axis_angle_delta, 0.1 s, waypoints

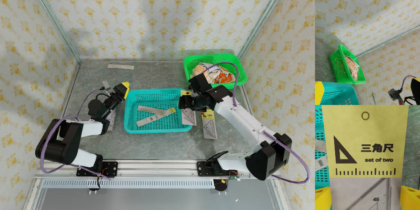R 272 -158 173, 34 20 -92, 0 -98 -22, 73. L 353 152 223, 75 -63 17, -36 -19 91, 92. Camera -112 3 855, 50 -1 -87, 0 -100 0

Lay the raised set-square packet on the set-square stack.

right position: -0.9 -2.1 -1.4; rotation: -0.85 0.49 -0.19 12.9; gripper: 6.8
left position: 0.1 0.1 -0.1; rotation: -0.60 -0.40 -0.69 0.4; gripper: 9.2
